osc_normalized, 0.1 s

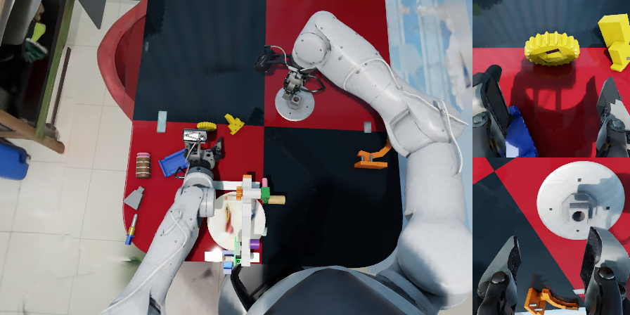R 470 -425 124, 1 13 -99, 38 -92 -11, 59. L 530 -128 61, 65 -57 -50, -66 -75 -1, 83. Camera 253 -33 994, 17 -14 -97, -64 -77 0

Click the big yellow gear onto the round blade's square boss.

[0.023, -0.013, -0.001, -0.029, 0.004, 0.014, 0.02, 0.000, 0.000, 0.000, 0.000, 0.000, 0.000, -0.38]
